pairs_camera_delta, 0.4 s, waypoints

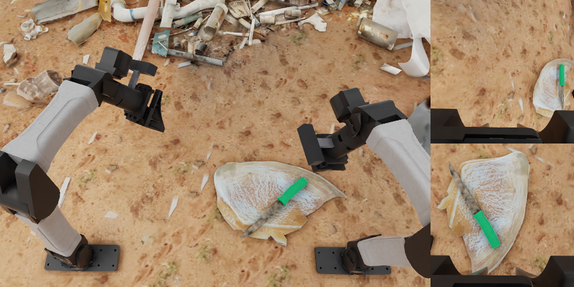R 283 49 810, -40 43 81, -18 -90 39, 44. L -165 -45 833, 60 22 77, 71 29 -64, 44. Camera 910, -1 -39 -92

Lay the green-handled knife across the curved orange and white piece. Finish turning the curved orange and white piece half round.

R: position x=+11 y=-7 z=+1 rotation rx=+1.8 ry=+3.9 rz=+4.2 grip=-1 | L: position x=+0 y=+0 z=+0 rotation rx=-0.1 ry=+0.0 rz=+0.0 grip=-1
